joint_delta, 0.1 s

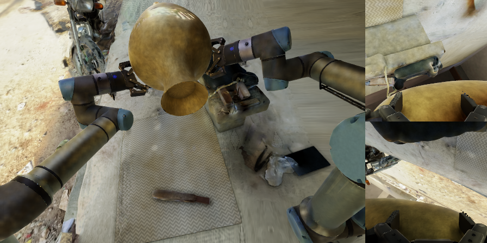R joints 85 -82 103 -161 -36 -67, 634 -174 422, 50 77 -39, -82 28 -50, 88. L joints 59 -65 85 -176 -127 44, 654 44 414, 31 -89 -34, 89 14 44, 87. Camera -9 -1 925, 60 -4 -80, -25 -96 -14

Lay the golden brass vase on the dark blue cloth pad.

R495499495506507493499 L494502495492505492499
